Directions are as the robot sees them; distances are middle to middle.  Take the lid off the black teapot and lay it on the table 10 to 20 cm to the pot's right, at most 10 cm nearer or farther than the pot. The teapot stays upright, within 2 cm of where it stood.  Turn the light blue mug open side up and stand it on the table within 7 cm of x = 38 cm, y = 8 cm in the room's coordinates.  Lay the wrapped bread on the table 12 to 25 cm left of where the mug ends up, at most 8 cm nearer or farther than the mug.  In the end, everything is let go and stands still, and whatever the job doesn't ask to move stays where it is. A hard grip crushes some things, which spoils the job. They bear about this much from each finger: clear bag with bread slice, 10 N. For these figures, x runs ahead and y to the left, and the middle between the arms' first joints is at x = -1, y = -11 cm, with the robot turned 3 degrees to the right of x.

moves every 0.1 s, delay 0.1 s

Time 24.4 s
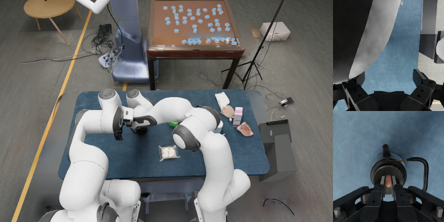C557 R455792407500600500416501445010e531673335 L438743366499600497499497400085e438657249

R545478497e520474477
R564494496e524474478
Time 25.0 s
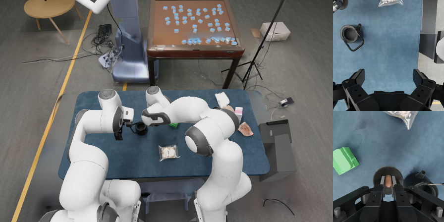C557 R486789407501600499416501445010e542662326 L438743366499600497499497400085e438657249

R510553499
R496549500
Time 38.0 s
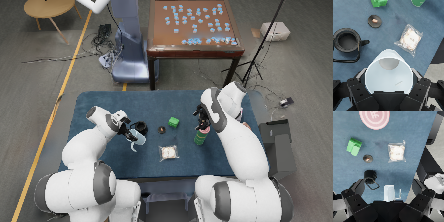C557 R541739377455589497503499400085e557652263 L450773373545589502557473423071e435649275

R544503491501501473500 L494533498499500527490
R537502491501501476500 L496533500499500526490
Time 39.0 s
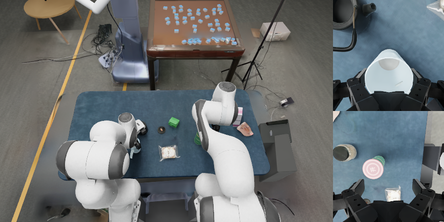C557 R563740372501600500503500400085e548656255 L448797372501600499564499423074e442649296

L500500500500500500509
hold
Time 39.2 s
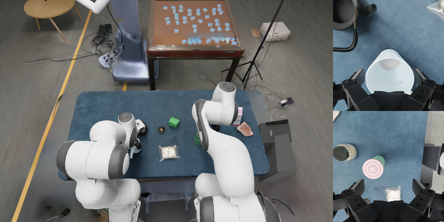C557 R563740372500600500503500400085e548656254 L448797372501600499564499423085e442649296

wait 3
L500489500
L500478500
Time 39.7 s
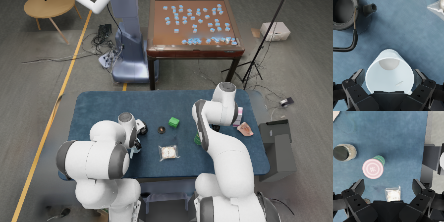C557 R563740372500600500503500400085e548656254 L448797372501600499564499423085e442649296

L504459499500505500500
L508449497500511500500
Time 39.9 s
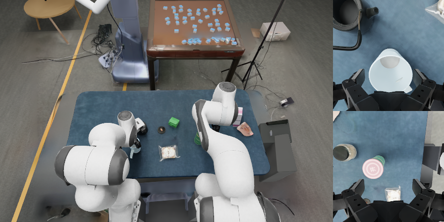C557 R563740372500600500503500400085e548656254 L448791372500600500562500422085e442649289

L531468493499513500500
L550492489499513500500
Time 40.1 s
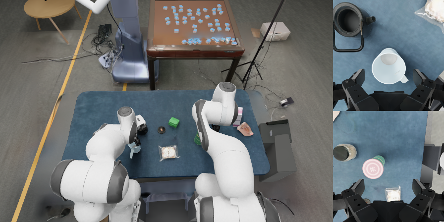C557 R563740372500600500503500400085e548656254 L451781372500600500555500417085e443649279

L564513487499513500500
L561511490500512499500
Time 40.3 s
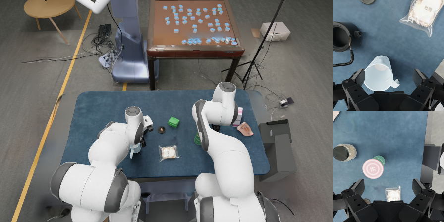C557 R563740372500600500503500400085e548656254 L463781369500600499546499411085e444649277

L557510491500512499500
L558514491500513500500
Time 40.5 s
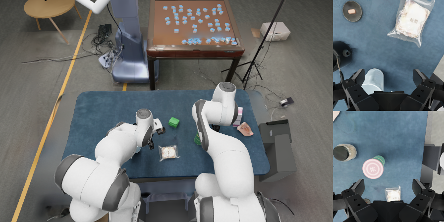C557 R563740372500600500503500400085e548656254 L475783368500600499537499407085e445649280

L555525491500513500500
L550532493500513500500
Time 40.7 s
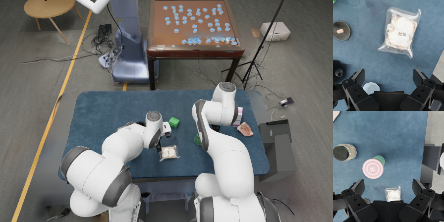C557 R563740372500600500503500400085e548656254 L487787365500600499527499404085e447649286

L539539495500512500500
L533541496500511500500
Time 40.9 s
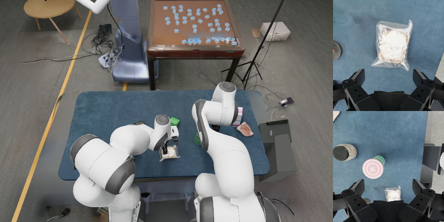C557 R563740372500600500503500400085e548656254 L497794364500600499518499402085e450650296

L520531499500507500500
L513521500500505500500
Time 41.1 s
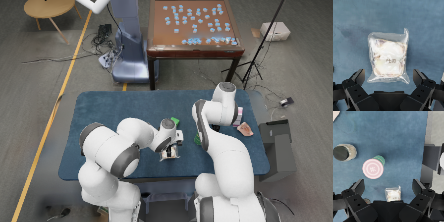C557 R563740372500600500503500400085e548656254 L503802363500600499510499401085e452653307

L504507501
L502501500
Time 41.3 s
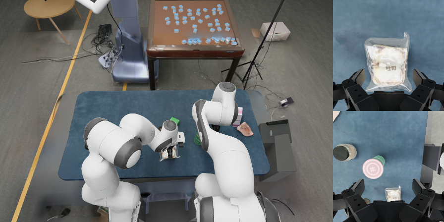C557 R563740372500600500503500400085e548656254 L505805363500600499507499400085e453655313

hold
hold
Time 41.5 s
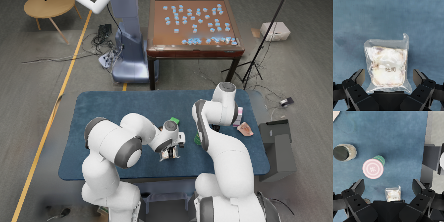C557 R563740372500600500503500400085e548656254 L505806363500600499507499400085e453655313

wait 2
L496509500
L493518501500501500500
L495523501
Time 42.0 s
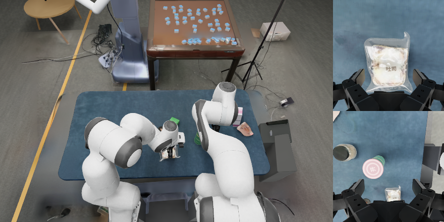C557 R563740372500600500503500400085e548656254 L504807363500600499507499400085e453656315

L499520501
L502515501
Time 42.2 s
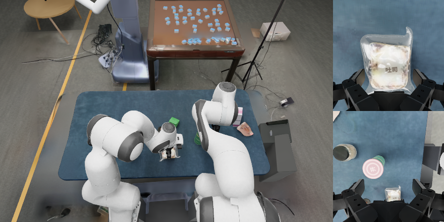C557 R563740372500600500503500400085e548656254 L503811363500600498506498400085e453657319

L502514501
L501510501501500500490
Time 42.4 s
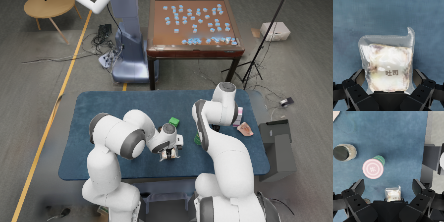C557 R563740372500600500503500400085e548656254 L503815363500600499506499400085e455659322

L500504501501500500490
L500500501501500500493
